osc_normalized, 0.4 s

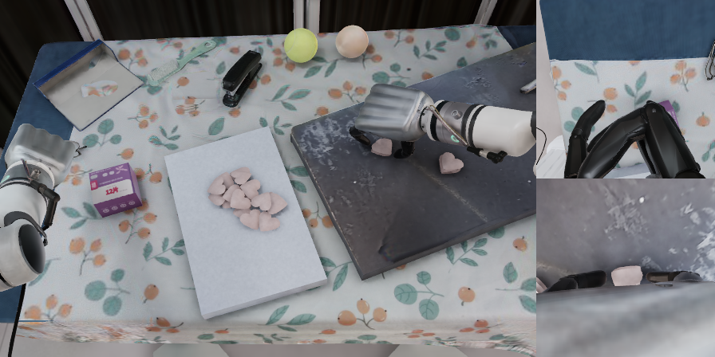R 489 -105 41, -6 3 -100, 46 89 0, 43, tips -14 93 126, -24 129 141, -27 82 85, -45 82 84, -55 84 62. L 371 417 105, -13 11 -99, 99 -2 -13, 50, tips 31 88 123, 48 129 135, 39 81 78, 58 80 75, 65 81 53. Camera 21 16 740, 50 8 -86, 4 -100 -7

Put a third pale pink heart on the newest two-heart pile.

[0.005, 0.001, 0.013, 0.005, 0.002, -0.005, -0.07, 0.000, 0.000, 0.000, 0.000, 0.000, 0.000, 0.000, 0.000, 0.000, 0.000, 0.000, 0.000, 0.000, 0.000, 0.000, 0.000, 0.000, 0.000, 0.000, 0.000, 0.000, -0.17, 0.000, 0.000, 0.000, 0.000, 0.000, 0.000, 0.000, 0.000, 0.000, 0.000, 0.000, 0.000, 0.000, 0.000, 0.000]
